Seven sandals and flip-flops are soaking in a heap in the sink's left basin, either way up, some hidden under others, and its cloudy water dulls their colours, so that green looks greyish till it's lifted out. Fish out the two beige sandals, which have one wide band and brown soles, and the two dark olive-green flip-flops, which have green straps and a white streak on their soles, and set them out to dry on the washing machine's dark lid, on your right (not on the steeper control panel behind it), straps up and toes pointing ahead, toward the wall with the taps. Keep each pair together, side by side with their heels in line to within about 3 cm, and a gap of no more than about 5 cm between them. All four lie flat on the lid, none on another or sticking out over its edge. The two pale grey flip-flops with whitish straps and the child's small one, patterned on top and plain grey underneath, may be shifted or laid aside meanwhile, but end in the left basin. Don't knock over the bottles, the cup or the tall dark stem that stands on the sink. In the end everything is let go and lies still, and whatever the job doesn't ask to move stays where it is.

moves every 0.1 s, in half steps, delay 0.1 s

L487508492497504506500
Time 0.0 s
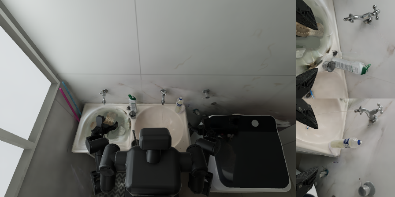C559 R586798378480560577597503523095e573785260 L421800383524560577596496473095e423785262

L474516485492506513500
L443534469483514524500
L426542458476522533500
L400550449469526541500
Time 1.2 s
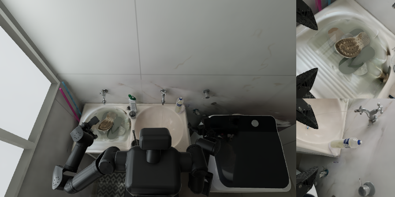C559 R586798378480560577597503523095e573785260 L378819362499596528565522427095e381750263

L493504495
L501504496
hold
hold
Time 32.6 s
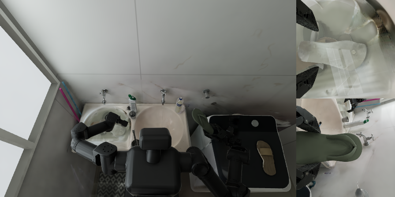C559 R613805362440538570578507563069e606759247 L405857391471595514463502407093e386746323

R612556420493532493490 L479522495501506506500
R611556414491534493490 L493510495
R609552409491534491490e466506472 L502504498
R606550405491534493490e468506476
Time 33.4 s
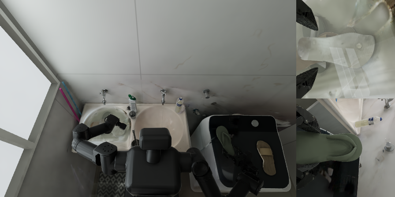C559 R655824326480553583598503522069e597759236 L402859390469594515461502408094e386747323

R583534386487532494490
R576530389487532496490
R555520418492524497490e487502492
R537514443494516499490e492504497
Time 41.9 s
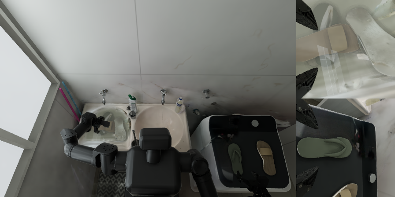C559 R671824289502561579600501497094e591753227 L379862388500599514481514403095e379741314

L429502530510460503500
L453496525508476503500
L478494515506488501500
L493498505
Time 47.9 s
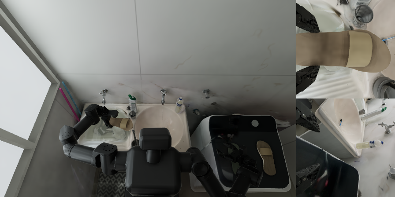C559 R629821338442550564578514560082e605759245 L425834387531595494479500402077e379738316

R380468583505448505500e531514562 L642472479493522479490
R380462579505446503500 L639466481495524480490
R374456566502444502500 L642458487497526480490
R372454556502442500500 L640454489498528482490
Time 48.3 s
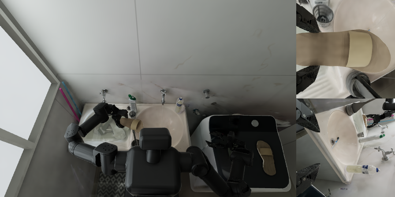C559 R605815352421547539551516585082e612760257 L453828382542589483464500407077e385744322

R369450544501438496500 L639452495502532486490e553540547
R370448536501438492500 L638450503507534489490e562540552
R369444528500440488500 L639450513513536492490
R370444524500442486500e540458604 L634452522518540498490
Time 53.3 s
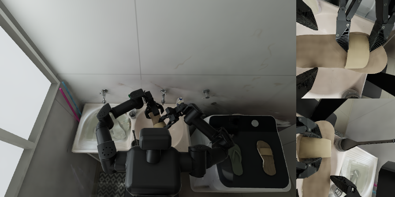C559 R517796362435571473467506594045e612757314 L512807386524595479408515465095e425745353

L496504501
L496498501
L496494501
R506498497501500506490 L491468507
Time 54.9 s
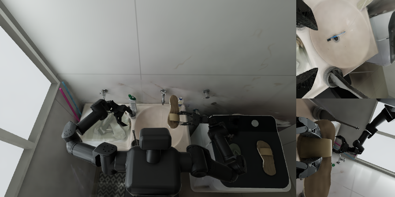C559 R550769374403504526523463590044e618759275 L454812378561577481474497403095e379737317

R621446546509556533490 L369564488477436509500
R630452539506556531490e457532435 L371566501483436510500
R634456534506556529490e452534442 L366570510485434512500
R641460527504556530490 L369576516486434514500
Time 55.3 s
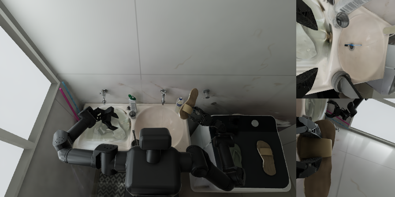C559 R576759384423481561563468571044e612763263 L428824379561579501521485403095e373732305

R640464519502554528490 L372580521488434516500
R643476511500552528490 L376584527490436517500
R642480505498550529490e457522465 L379586529493436519500
R645490498496550527490e454524470 L391592531493436521500
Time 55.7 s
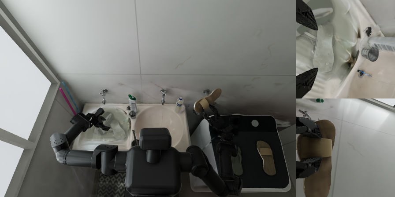C559 R605753387455469584589484542044e604767255 L402840386545587522565486425095e373733304

R646490490498550527490 L399598530493438521500
R645502482496548527490 L421598529493440521500
R642510477496546527490 L435598525491442521500e538578529
R639520469494546527490 L466574517492460513500e535568523
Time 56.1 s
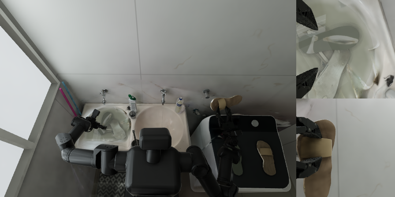C559 R635753385493467594600504509044e597770250 L384860393517593531592497461095e377742308

R639528465492548527490e466516488 L485552508495472507500
R634538458490546528490e464516491 L490524503499486504500
R629538452492546529490 L500508500
R622548445490546530490
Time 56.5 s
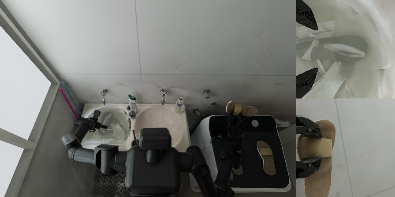C559 R663762377531477592593524474044e592772248 L382866393510595531596499472095e381749311

R613556442488544528490
R605566437484544528490
R600574432482544529490
R587580428482544529490
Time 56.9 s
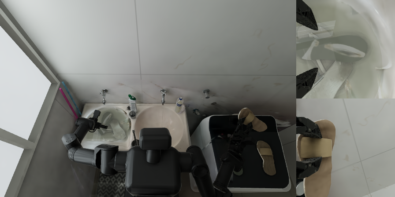C559 R685776364562497578573538443044e590773247 L382866393510594531596499472095e381749310

R580586422480544531490
R568592418476544532490
R559592413474544530490
R542590411470544528490
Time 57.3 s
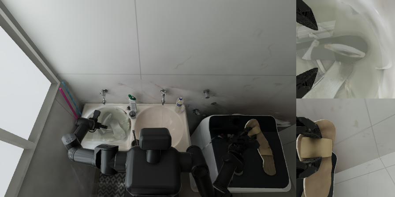C559 R699796347581526552541539417044e590773248 L382866393510594531596499472095e381749310

R532588409466544529490
R518576413465540527490
R512566414467538525490
R508544436474528518490
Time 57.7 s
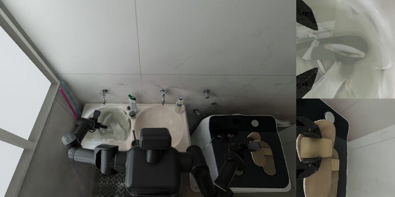C559 R703814327584552516506520402044e593774251 L382866393510594531596499472095e381749310

R505526459483518510490
R504508483492508503490
R503502495
hold
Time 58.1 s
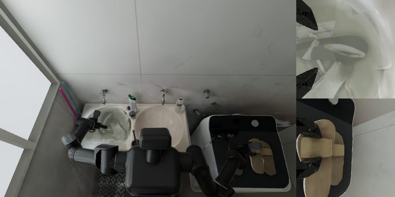C559 R703818322582557506498513401044e595774254 L382866393510594531596499472095e381750311

R502498500
hold
R502496500
R502496500
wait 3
R500510500499502504490 L501512504
R500522498495502507490 L501522508
R498542498493504511490 L506542513
R495554497492504513490 L507554519
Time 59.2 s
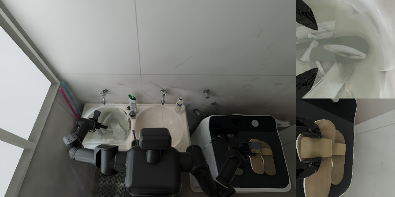C559 R703822322580560502495510401044e596774256 L381870395510594531596499472095e384753313

R496552501495504511490 L508554517
R498544502497502506490 L506546515
R498530502 L504530512
R500518502 L505520507
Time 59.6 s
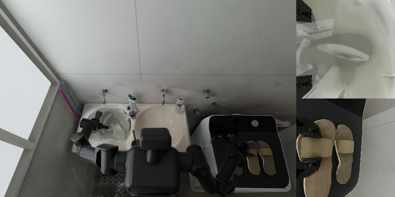C559 R703831321576565499493506400044e597775259 L382880397510595531596499472095e390759317

R500508500500500500527 L503508508500502502460
R500504500500500500527 L505502503500502502460
R500502500500500500524 L503498504500500500460
R498502500500500500512 L502500502500500500460
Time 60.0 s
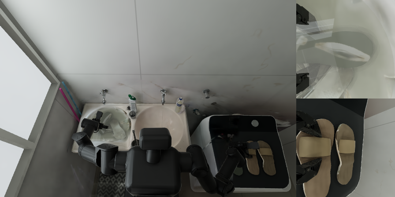C559 R703831321577564499493506400067e597775260 L382881398509595531596500472070e392760319

L504502499500500500460
L504500501500500500460
L502500500500500500460
hold
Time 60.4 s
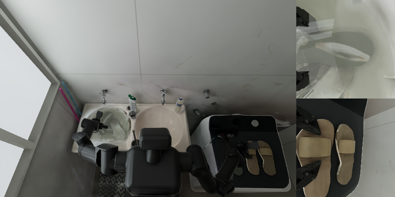C559 R703832321577564499493506400070e596775259 L382881398509595531596500472070e392760319

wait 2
R492494501
R486488502
R472468500500500500521 L502492500
R459452497500500500521 L502484498
R460434499502500500521e479504479 L497460494
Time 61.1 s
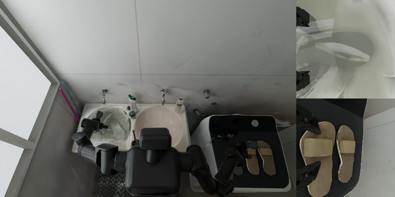C559 R697826322577564498493506400083e595775257 L383880398510595531596499472070e390758317

R462428499500500500511e481502482 L495438493
R474438500500500498505 L494410489
R484454500 L498392484
R492480497 L495386480
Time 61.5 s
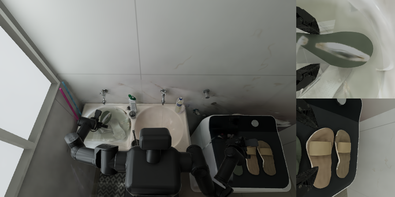C559 R691814322577564498493506400095e592775255 L383864394509595531596499473070e382749311

R498492498 L497388480e458436455
L496418486e473456467
L497444492
L497476494
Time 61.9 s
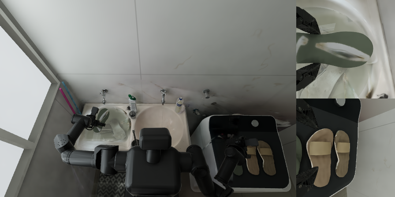C559 R691813322577564499493506400095e592775254 L383847391510595531596499472070e375739305

L496490501
hold
hold
L496498503
L496498503
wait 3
R488500518504492501493 L516494496499504496490
R477502535508484503493 L535488489499510490490
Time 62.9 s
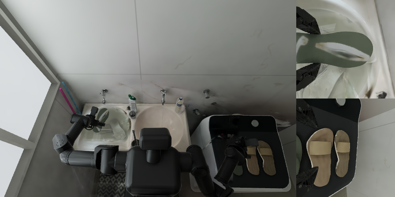C559 R690813323577564501495507400094e592775253 L383846391510595531596499472070e374737304

R451500569515468504494 L572474478496518482490
R430502592519456506500 L598464466495524476490
R409498601521448507500 L616454460494528473490
R400496598521448507500 L615450458494530471490
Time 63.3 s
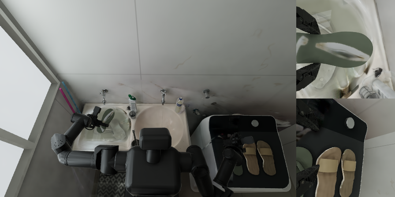C559 R677813341569565531523521405088e590774249 L401838385530592525589483458070e373733302

R391492591521450509500 L617444456496530470490
R383490587522450511500 L614438460498528470490
R379484575520450511500 L612434461496528470490
R374482568520452511500 L612430465498528470490
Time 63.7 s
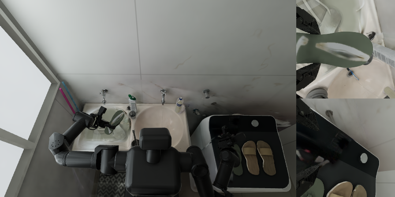C559 R654810360547561563553538424088e589771243 L425827376553584513572463442070e371729301

R371476560520452511500 L612422475502526467490
R366474555518452514500e515474480 L610420477504524467490
R365472543516452514500e520474481 L609418487505522465490
R362470537516452512500 L612416495505522461490e510538511
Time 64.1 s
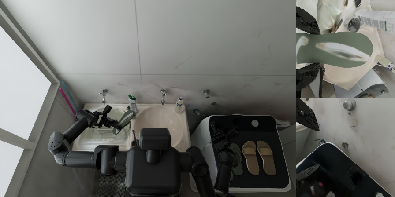C559 R627804371516554583570553452088e590767239 L447811371573568503551449431070e372730302

R360468527518452514500 L612416507507518459490e516554516
R358464521518450516500 L613420513506512457490
R360464511516450516500 L615426513502510453490
R360460507516448516500 L617428514500510454490
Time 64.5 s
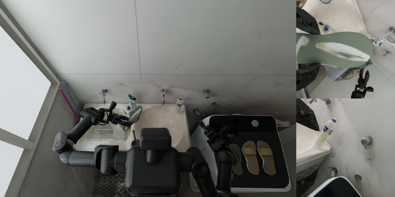C559 R598797376480542589574566486088e594764239 L469795373590543496526439425070e376741306

R359456499516446516500 L620432510496510452490
R362454495518446516500 L623436499492512453490
R363448488521446517500e525510539 L623446483486514455490
R365444484521444519500e525516549 L623448471484516458490e579588532
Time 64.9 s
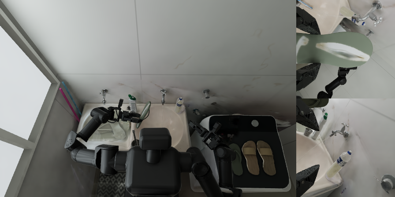C559 R569787374442526578563574522088e600763244 L494782373598512487499431427070e387756313

R371436485525446521500 L615454458483518462490e582580525
R375430485527446521500 L609454453483520464490
R382428482527452521500 L577468461487516476490
R391426483527456521500 L554478468490512485490
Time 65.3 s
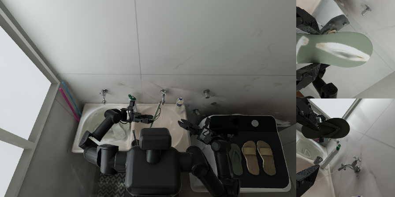C559 R543773370415503553537575555088e604767254 L514773365596487475474427437070e399768317

R419442487520468515500 L524490487495506493490
R449458495514480510500 L509496493
R478480499507492505500e493514521
R494494503e491510509
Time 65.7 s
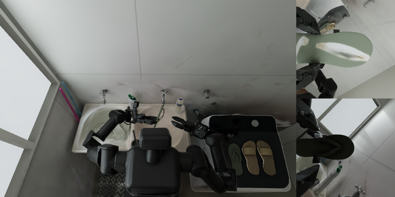C559 R531765367408491538521571567088e605770262 L517772363595484473470426439070e403771319

hold
hold
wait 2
R489500506
R477498509
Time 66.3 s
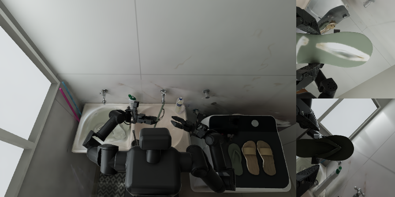C559 R531765368408490538521571567088e604771263 L517772363595484473470426439070e403771319

R458496516500502498500
R444492518499502496500
R442488516
R450488517
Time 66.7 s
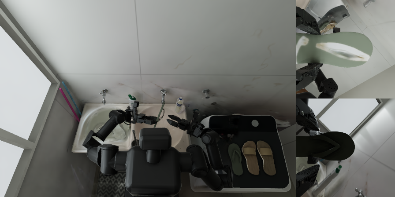C559 R522765372409493540524571566088e601774267 L517772363595484473470426439070e403771319

R465492513
R477492507
R488498504500500500460
R496498501500500500460
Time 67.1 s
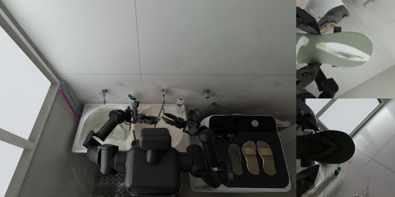C559 R517764374409493540523571567084e599776270 L517772363595483473470426439070e403771319

R498498498500500500460
R498498498500500500460
R498500498500500500460
R498500498500500500460
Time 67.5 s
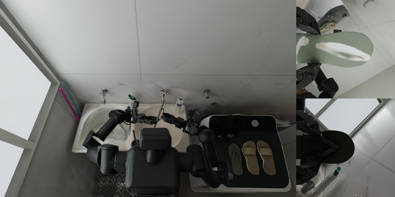C559 R517763374409492540523571567059e599776270 L517772363595483473470426439070e403771319

R498500498500500500460
hold
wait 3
L502500502500500500525
L502500502500500500525
